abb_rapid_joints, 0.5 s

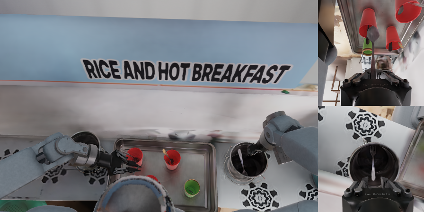R joints -85 -48 17 118 -58 37 3, 349 -398 200, 10 3 -99, -28 96 0, 31. L joints 44 1 8 -137 123 -18 -42, 244 56 274, -1 -80 -60, 100 -1 0, 13. Camera -30 -46 1232, 49 3 -87, 4 -100 -1
T_ROB_R: MoveAbsJ [-84.9,-48.1,17.4,117.9,-58.2,36.9,2.9], vmax, fine, tool0;
T_ROB_R: g_MoveTo 31.2;
T_ROB_L: MoveAbsJ [44.0,1.4,8.0,-137.0,123.4,-17.7,-41.7], vmax, fine, tool0;
T_ROB_L: g_MoveTo 12.8;

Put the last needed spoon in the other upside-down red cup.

T_ROB_R: g_MoveTo 31.3;
T_ROB_L: MoveAbsJ [43.1,-24.4,9.3,-125.4,140.4,-17.9,-62.5], vmax, fine, tool0;
T_ROB_L: g_MoveTo 0.0;
